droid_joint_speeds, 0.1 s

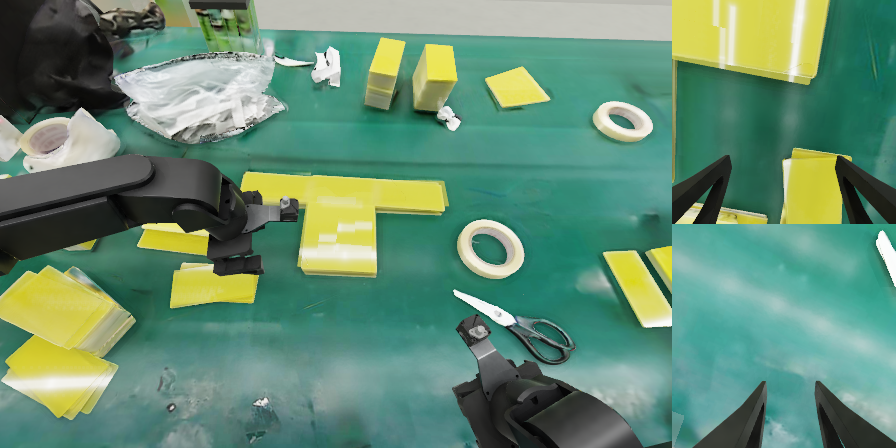R joints -18 47 106 -139 4 -75 85, 232 -172 58, 25 8 -97, 43 -90 4, 37. L joints 47 -48 -77 107 53 -23 -64, 433 153 59, 3 -25 -97, -99 -13 0, 83. Torso joints 80. Base. Camera 220 25 525, 49 -1 -87, 3 -100 2

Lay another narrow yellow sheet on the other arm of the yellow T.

[1.66, -0.40, -1.87, 0.15, 0.46, 1.13, 0.16, 0.62, -0.15, -0.47, 0.03, 0.20, -0.08, -0.14, 0.25, 0.16, 0.000, 0.000, 0.000, 0.00]
